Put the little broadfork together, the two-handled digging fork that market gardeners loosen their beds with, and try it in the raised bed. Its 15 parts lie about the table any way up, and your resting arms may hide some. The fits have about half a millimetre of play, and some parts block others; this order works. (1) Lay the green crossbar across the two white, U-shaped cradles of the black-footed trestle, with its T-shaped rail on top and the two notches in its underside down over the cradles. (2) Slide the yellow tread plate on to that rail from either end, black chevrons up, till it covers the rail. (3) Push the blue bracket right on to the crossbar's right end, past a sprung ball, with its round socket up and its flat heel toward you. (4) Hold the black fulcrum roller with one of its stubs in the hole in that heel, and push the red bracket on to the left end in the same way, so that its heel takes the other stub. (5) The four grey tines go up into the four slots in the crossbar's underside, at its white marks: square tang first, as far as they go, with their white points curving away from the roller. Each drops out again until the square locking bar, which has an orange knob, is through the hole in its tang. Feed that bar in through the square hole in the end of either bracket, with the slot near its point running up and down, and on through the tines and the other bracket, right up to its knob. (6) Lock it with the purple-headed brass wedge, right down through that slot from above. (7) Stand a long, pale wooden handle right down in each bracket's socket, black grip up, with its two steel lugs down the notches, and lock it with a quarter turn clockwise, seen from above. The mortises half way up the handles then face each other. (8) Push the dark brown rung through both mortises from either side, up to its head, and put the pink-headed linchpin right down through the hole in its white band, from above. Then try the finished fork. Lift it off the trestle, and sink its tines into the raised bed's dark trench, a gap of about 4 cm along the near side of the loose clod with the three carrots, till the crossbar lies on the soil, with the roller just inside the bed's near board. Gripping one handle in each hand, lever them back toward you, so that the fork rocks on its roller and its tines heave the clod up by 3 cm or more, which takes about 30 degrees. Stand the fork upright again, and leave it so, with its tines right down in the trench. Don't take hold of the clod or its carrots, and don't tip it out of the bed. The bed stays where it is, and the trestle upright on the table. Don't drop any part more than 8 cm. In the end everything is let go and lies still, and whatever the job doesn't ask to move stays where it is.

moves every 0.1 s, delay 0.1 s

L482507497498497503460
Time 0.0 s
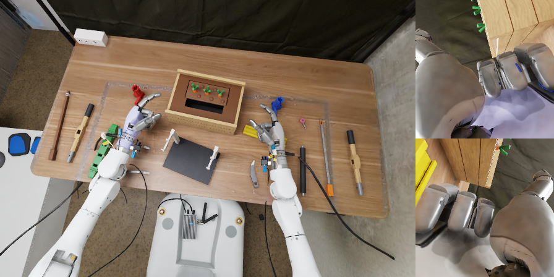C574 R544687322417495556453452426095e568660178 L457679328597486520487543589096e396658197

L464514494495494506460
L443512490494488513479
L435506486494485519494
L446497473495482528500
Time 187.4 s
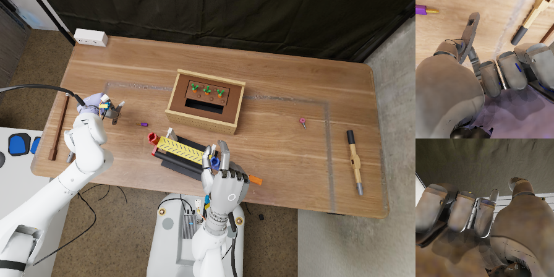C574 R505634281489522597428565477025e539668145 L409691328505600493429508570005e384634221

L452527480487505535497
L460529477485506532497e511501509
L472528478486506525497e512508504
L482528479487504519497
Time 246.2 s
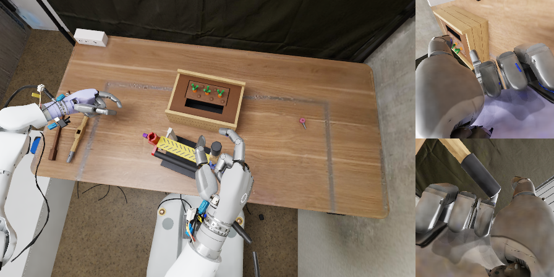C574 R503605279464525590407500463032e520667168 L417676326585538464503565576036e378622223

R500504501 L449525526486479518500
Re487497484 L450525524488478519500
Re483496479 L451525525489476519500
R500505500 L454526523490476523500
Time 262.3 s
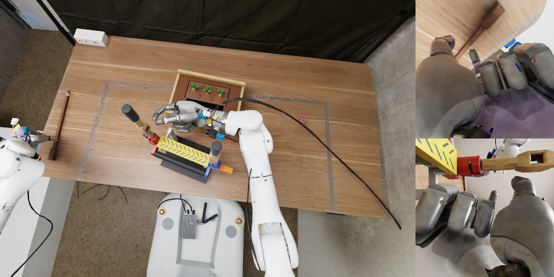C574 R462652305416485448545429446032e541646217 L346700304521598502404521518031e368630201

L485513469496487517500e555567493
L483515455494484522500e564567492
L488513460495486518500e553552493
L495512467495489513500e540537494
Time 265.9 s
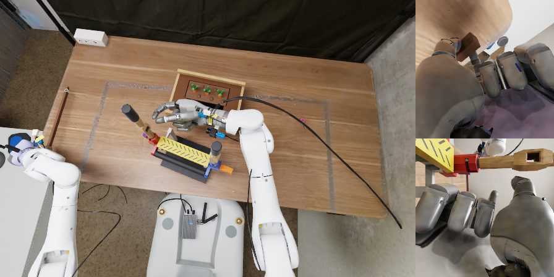C574 R462649307415488449544431443032e542646217 L341706296497600496400497508015e397657200

R514434521518507498500 L511469556491522497490
R514430518520508497500 L509460556490524497490
R513428514521508496500e513489509 L507455552490525496490
R509427507522510494500e513491507 L506447546491528495490
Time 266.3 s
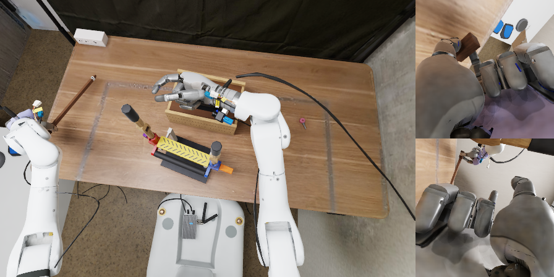C574 R468624315410503457534446423032e544643220 L347695317499598481409506540015e391646213

R506428503524511492500 L507442541492529494490
R495429491529514488500 L510438532495531493490
R488432485533517484500 L514437526498533492490
R470450467536517483500 L518439517503534492490
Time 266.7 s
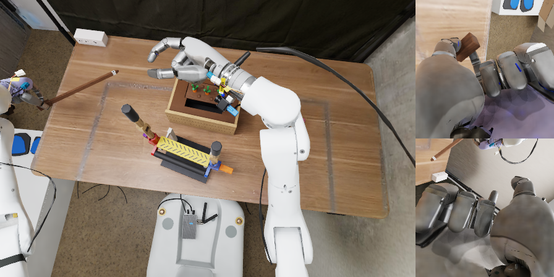C574 R470596316406529483510474404032e548641221 L353674332497596471437520575015e383629224

R457469458537518483500 L524442511506535492490e482457507
R446497444533515487500 L530449503509535493490e483465501
R443513438531513491500 L533455496510535494490
R450537438523514497500 L537464488511533494490
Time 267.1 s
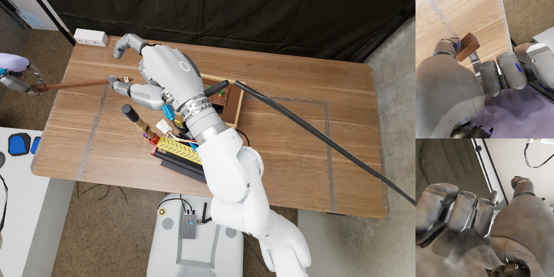C574 R457584303416544532479527406032e547647215 L365653335495598482485517597015e377614227

R458551441517516501500 L540467484512532493490
R471569453506518500500 L533475483510526494490
R481578463499520499500 L526481484508520495490
R491576472495519498500 L513490490504511498490
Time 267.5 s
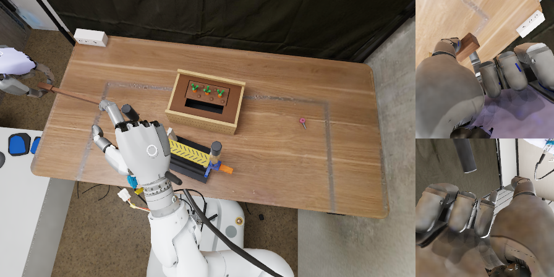C574 R448601286432534565453548426032e540661195 L381642328499600498528502596015e376608228

R494574475492517496500 L503497497501503499490e495494496
R500558480493515496500e469510446 Le494496495
R500545482494511496500e472506448 L497501499
R500529490495506498500
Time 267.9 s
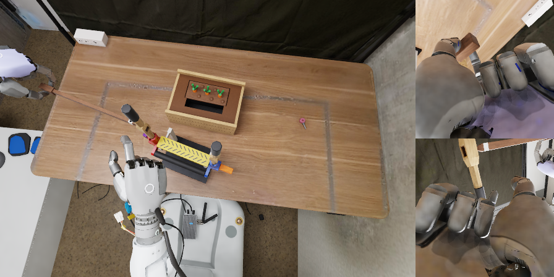C574 R448624277451541577438546436032e528667176 L383640326500600500534500594015e375606228

R500513497497502499500 L501498501
hold
hold
hold
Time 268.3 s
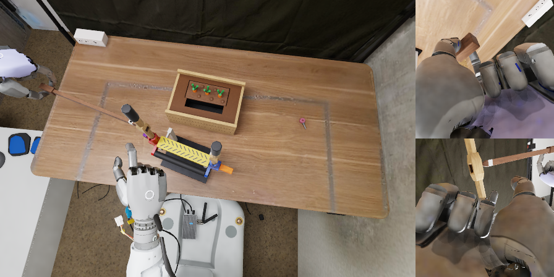C574 R448630275454545577437545437032e525668170 L383640326500600500534500594015e375606228

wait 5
L501500498
L503499497502500500490
L505500496
L506502495
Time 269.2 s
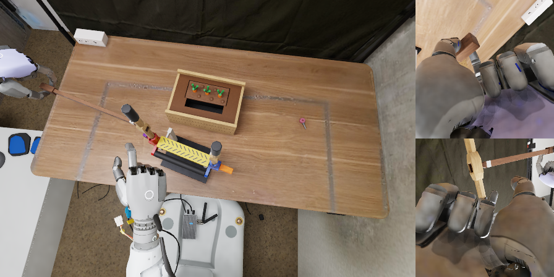C574 R448630275454544577437545437032e525668170 L384639326501600502534498594015e374607226

L503502497
L503501497
L505500497
L504501498e495500493
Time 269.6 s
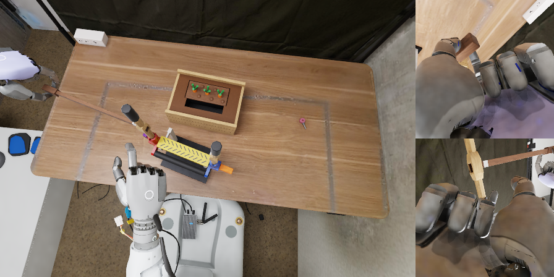C574 R448630275454544577437545437032e525668170 L386640325501600502534498594015e373610223

L503501498e494499493
L504502496
L504502497
L501502499
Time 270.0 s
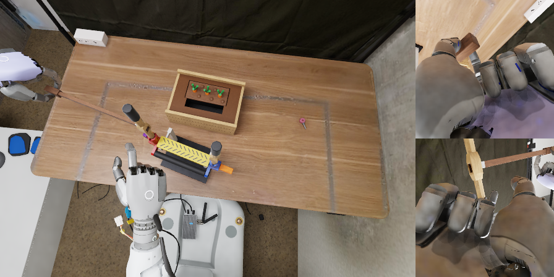C574 R448630275454544577437545437032e525668170 L388640324501600502534498594015e371611221

hold
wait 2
L509500496
L519500491
L525501488
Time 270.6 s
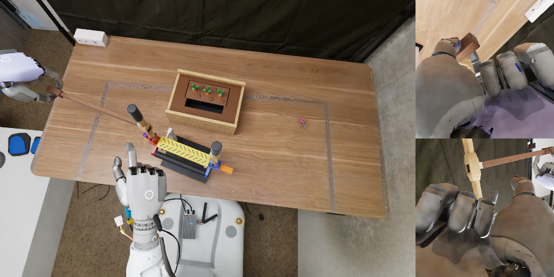C574 R448630275454544577437545437032e525668170 L390639323501600502533498594015e370613219

L524502488
L524502488
L524502488
L524501488499500500490
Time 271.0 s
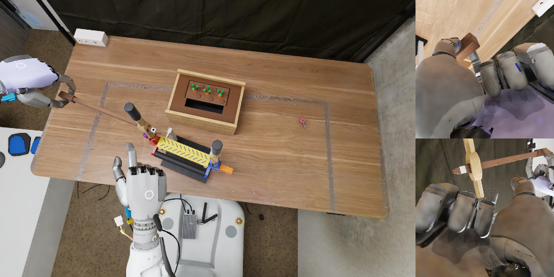C574 R448630275454544577437545437032e525668170 L400640319501600502534498594015e368617213

L525501488
L525500489e495504488
L525500489e495503488
L524501488
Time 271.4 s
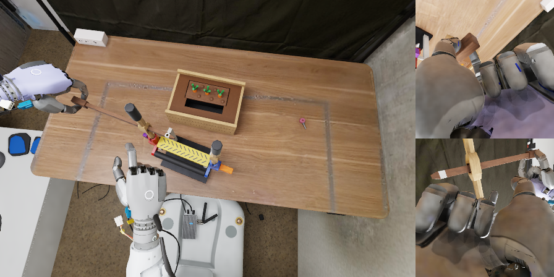C574 R448630275454544577437545437032e525668170 L410640315501600502533498594015e367620209

L525501488
L525500489
L525500489
L525500489
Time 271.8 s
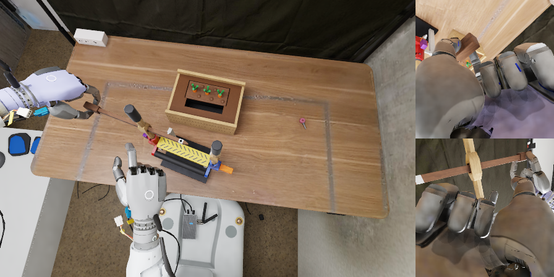C574 R448630275454544577437545437032e525668170 L419640311501600501533498594015e366622207

L525500489500500500490
L523500489
L521500490
L517500492
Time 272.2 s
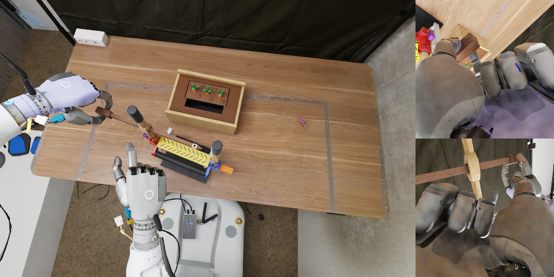C574 R448630275454544577437545437032e525668170 L428639307501600502532498595015e367624206

L511501495e497498497
L508501496e497497497
L508501496
L509501496
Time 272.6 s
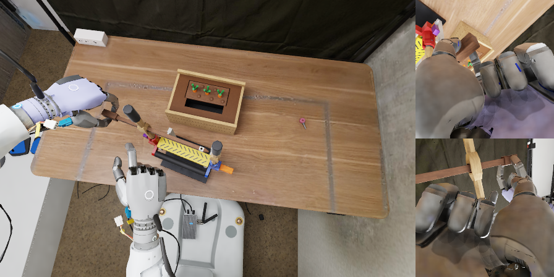C574 R448630275454544577437545437032e525668170 L432639305501600502533498594015e366624205

L508500496
L508500496
L508500496
L506501497
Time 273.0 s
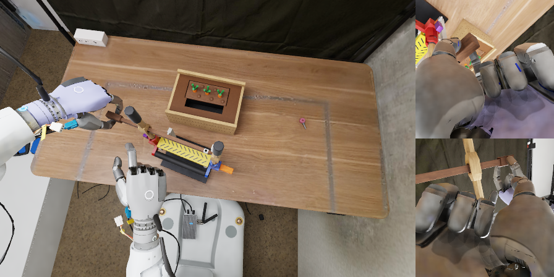C574 R448630275454544577437545437032e525668170 L435639304501600502533498594015e367624205

L504501498
L502500499
hold
hold
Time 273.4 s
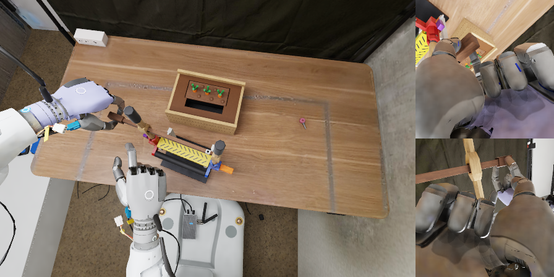C574 R448630275454544577437545437032e525668170 L436639303501600502533498594015e367625206

hold
L510500496
L519500493
L522500492
